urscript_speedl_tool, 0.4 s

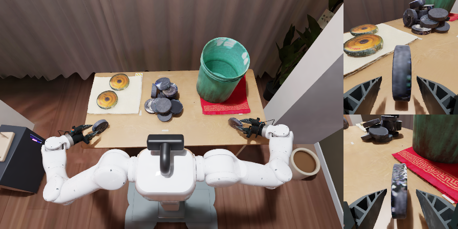R 402 1174 563, -70 49 51, 59 0 81, 47. L -505 1168 532, 58 47 66, 74 3 -68, 54. Camera 1238, -2 88 47, 100 2 0

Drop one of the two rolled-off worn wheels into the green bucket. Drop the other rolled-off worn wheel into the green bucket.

speedl(in_tool([0.000, 0.001, 0.007, 0.00, -0.01, -0.01]), a=5) # right
rq_move(255) # right
speedl(in_tool([0.000, -0.001, 0.007, 0.01, 0.01, -0.01]), a=5) # left
rq_move(255) # left
